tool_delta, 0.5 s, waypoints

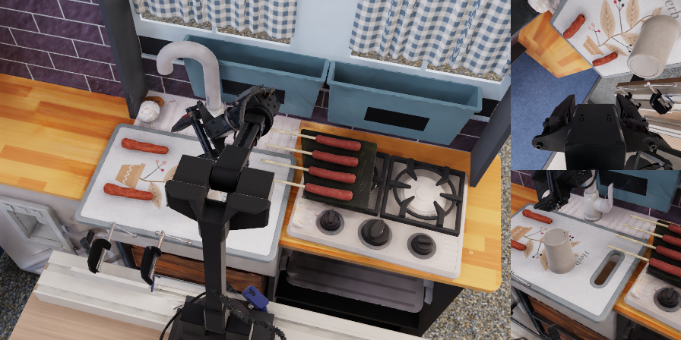R -100 721 522, -76 65 -1, 42 47 -78, 56. Camera 878, 1 84 55, 100 -1 0

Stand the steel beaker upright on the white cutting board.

R510525499536462547500
